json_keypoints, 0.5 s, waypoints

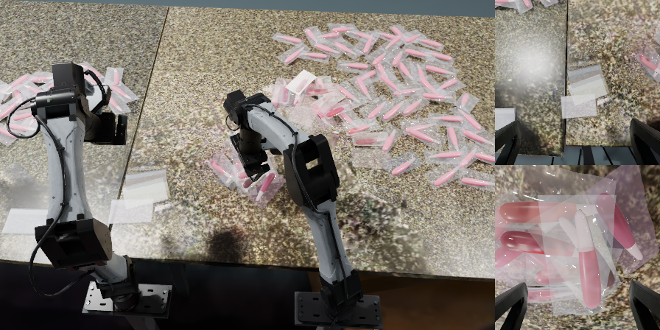R 373 -22 79, 3 4 -100, -91 -41 -4, 91. L 278 312 305, 46 1 -89, 2 -100 0, 98. Camera -357 -56 1102, 58 3 -81, 5 -100 0
{"right": {"points": [369.8, -26.4, 199.1, 423.8, 0.8, 81.5, 322.5, -44.3, 76.9]}, "left": {"points": [223.3, 310.6, 411.7, 279.5, 253.2, 304.7, 276.6, 371.3, 305.2]}}

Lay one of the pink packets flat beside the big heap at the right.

{"right": {"points": [369.6, -25.2, 181.1, 421.6, 0.0, 62.5, 320.7, -43.7, 59.9]}, "left": {"points": [223.3, 310.6, 411.8, 279.5, 253.2, 304.8, 276.7, 371.3, 305.2]}}
